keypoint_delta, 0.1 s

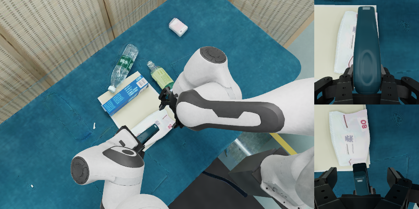R 42 856 224, -30 92 -24, 57 -3 -82, 70. L -69 921 138, 37 87 33, 66 0 -75, 30. Camera 1040, 0 95 30, 100 0 0

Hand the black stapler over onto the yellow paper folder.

R482494548544518527502500498 L480513558479501520519501475
